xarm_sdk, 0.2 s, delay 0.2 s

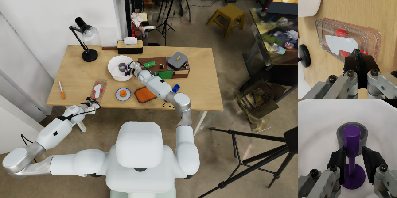R 809 159 89, 67 55 -50, 63 -78 0, 25. L 506 371 85, 74 -10 -67, -67 -6 -74, 0. Camera -146 -24 1243, 50 -1 -87, 2 -100 2
right.set_servo_cartesian([808.8, 159.4, 89.2, -179.6, -60.2, 38.7])
right.set_gripper_position(220)
left.set_servo_cartesian([505.7, 371.1, 85.2, -132.1, -6.4, -92.2])
left.set_gripper_position(0)

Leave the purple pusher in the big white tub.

right.set_servo_cartesian([808.8, 158.7, 88.6, -179.7, -60.1, 38.7])
right.set_gripper_position(221)
left.set_servo_cartesian([481.3, 374.7, 61.7, -132.0, 0.0, -94.4])
